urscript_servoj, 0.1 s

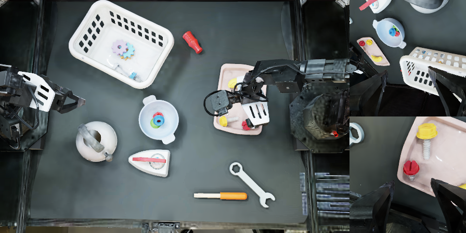R joints -14 -9 46 17 59 -35, 0 -237 77, -27 -4 -96, 94 20 -27, 54. L joints -2 -44 41 3 63 114, 6 222 253, 1 -51 -86, 48 76 -45, 60. Camera -200 -29 998, 21 1 -98, 1 -100 -1
servoj([-0.2469, -0.1593, 0.7987, 0.3008, 1.0381, -0.6048]) # right
rq_move(29) # right
servoj([-0.0432, -0.7744, 0.7097, 0.0471, 1.0963, 1.9917]) # left
rq_move(2) # left

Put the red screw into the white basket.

servoj([-0.2231, -0.1251, 0.8355, 0.3200, 0.9680, -0.5849]) # right
rq_move(24) # right
